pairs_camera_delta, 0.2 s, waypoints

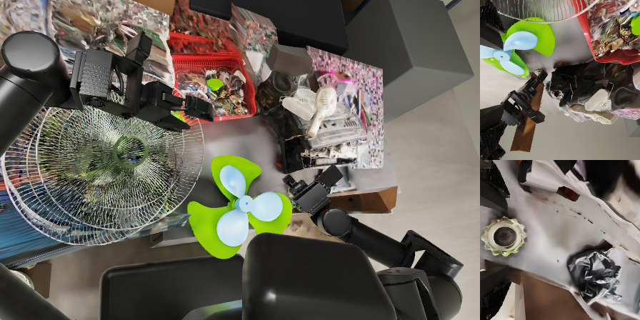R 206 117 1066, 1 3 100, 62 78 -3, 68. L -95 -86 684, 61 23 76, 79 -17 -59, 68. Camera 923, 35 -31 -88

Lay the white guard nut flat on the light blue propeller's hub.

R: position x=+0 y=-1 z=+1 rotation rx=+0.2 ry=+0.0 rz=+0.0 grip=-6 | L: position x=+0 y=+0 z=+0 rotation rx=-0.1 ry=+0.0 rz=-0.1 grip=-1
